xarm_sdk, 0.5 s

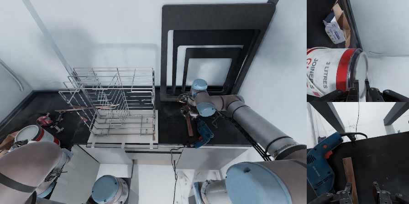R 430 -148 184, 0 0 -100, 17 99 0, 40. L 202 826 246, 73 60 -33, 25 21 95, 12. Camera -78 72 945, 65 3 -76, 3 -100 -2
right.set_servo_cartesian([430.1, -147.9, 183.6, -179.7, 0.0, 170.4])
right.set_gripper_position(387)
left.set_servo_cartesian([201.7, 826.0, 245.8, 109.0, 0.1, 129.7])
left.set_gripper_position(120)

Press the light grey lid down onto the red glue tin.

right.set_servo_cartesian([430.2, -147.9, 183.8, -179.7, 0.0, 170.4])
right.set_gripper_position(386)
left.set_servo_cartesian([210.2, 832.3, 267.3, 135.3, 0.0, 129.5])
left.set_gripper_position(35)
